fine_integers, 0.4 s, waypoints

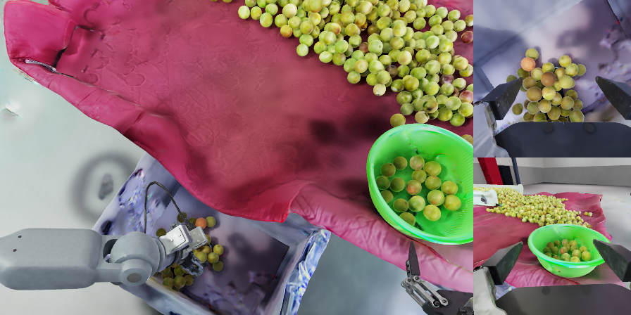R 423 -337 212, 94 24 -26, 26 -97 4, 101. L 297 95 -178, 29 -24 -93, -63 -78 1, 101. Camera 233 -41 831, 32 13 -94, 37 -93 0
42287,-33698,21172,-23736,-3487,-18320,10140,29729,9488,-17830,27910,-9785,5472,10140

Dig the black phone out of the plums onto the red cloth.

42287,-33698,21172,-23736,-3487,-18320,10140,29580,9113,-18562,27987,-9932,5221,10140
